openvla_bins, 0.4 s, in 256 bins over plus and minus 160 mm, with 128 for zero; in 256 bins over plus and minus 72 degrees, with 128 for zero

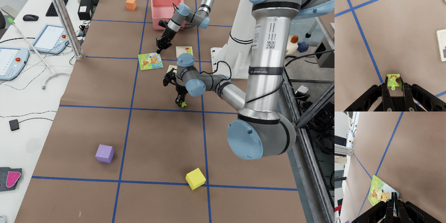R -58 -395 1479, -52 69 50, 69 0 72, 5. L 77 -52 1241, -2 57 82, 41 -75 52, 39. Camera 1017, 2 -56 -82

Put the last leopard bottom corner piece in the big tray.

128 128 128 128 128 128 16 75 65 164 128 116 111 83
